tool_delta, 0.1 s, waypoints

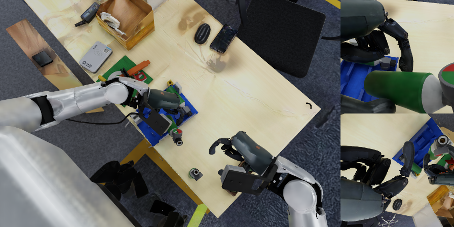R 122 623 66, -70 69 -19, -41 -17 89, 34, tips 23 105 128, 3 149 141, -23 94 76, -48 99 82, -69 120 74. L 4 733 188, 24 73 -64, -94 2 -33, 33, tips 20 -63 79, 9 -139 139, -18 -102 65, -33 -120 76, -54 -128 64. Camera 901, 0 95 30, 100 0 0

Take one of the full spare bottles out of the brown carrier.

R477469500503483506505t500501500i500500500 L473502498508485497467i500500500
